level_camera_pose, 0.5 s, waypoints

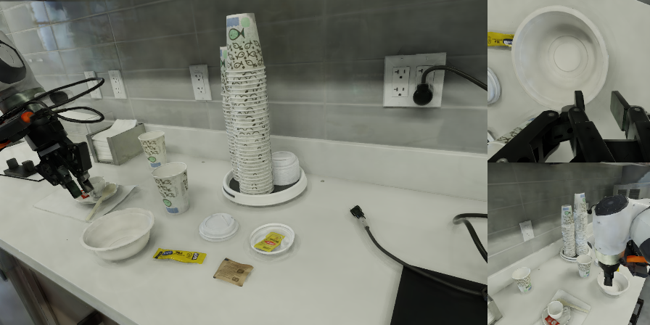R -387 284 607, 33 93 -14, -92 35 17, 33. Camera 417, -5 39 92, 99 12 0
R403571402533593486408535517033

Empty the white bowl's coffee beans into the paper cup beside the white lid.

R412560402520598496404521519033
